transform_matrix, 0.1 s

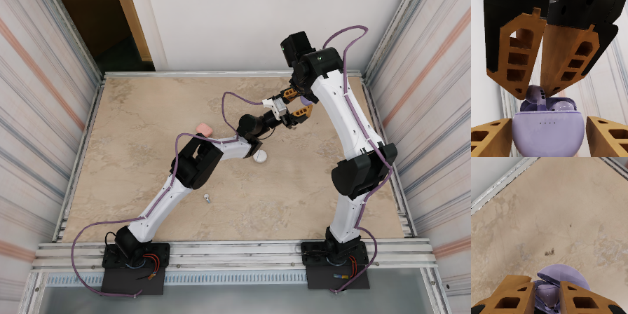R 418 -226 289, 52 -32 -79, -66 -74 -13, 15. L 410 -216 251, 22 -80 56, -91 -37 -17, 49. Camera -174 0 939, 49 0 -87, -1 -100 0
right matrix: 0.550 -0.657 0.516 0.418 -0.587 -0.744 -0.321 -0.226 0.594 -0.126 -0.794 0.289; gripper: 0.015
left matrix: -0.342 -0.914 0.217 0.410 0.471 -0.367 -0.802 -0.216 0.813 -0.172 0.556 0.251; gripper: 0.049

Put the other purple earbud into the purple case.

right matrix: 0.551 -0.656 0.515 0.418 -0.587 -0.744 -0.319 -0.225 0.593 -0.127 -0.796 0.289; gripper: 0.011
left matrix: -0.348 -0.907 0.238 0.412 0.469 -0.388 -0.793 -0.214 0.812 -0.164 0.561 0.253; gripper: 0.006
